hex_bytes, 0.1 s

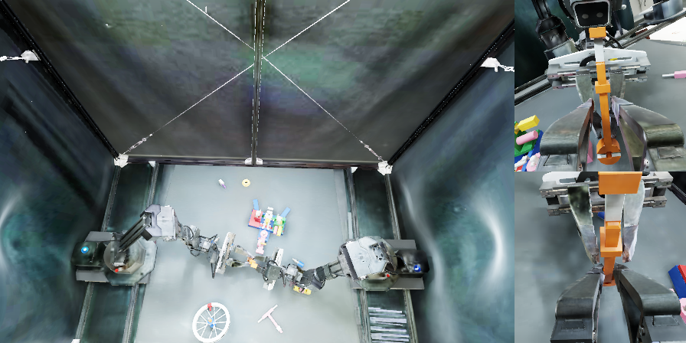R 10 1215 201, -88 29 37, 28 -31 91, 7. L 4 1185 194, 95 -5 -32, -28 36 -89, 18. Camera 1269, 2 90 43, 100 -3 0

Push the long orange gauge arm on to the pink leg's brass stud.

7FB7FC80C80A7FE7F6FFF8057FE80180480C802B17
